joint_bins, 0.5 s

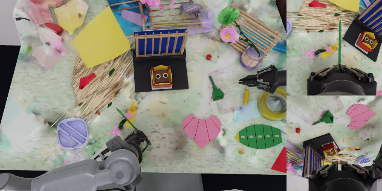R joints 51 9 -107 80 -118 -1 64, 455 -336 246, 21 74 -64, -93 36 11, 10. L joints 25 -49 45 -132 -107 -20 -86, 342 37 165, 52 -14 -84, 40 -83 39, 4. Camera 124 37 1326, 28 -3 -96, -11 -99 0

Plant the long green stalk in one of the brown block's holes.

128 128 128 128 128 128 128 28 104 108 159 147 167 161 139 0
